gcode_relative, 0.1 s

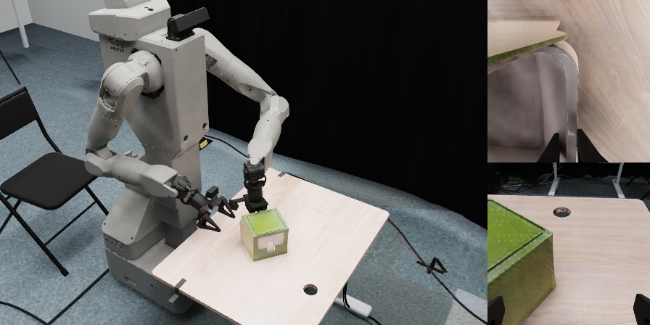R 450 -244 154, 94 1 -34, 1 -100 1, 89. L 480 -78 63, 12 -8 -99, -79 59 -14, 12. Camera 1220 -1289 1300, -45 69 -56, 83 55 0

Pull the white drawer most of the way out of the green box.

T2 G91 G1 X-13.2 Y7.8 Z0.8 A-0.1 B0.0 C-0.2 S0.0
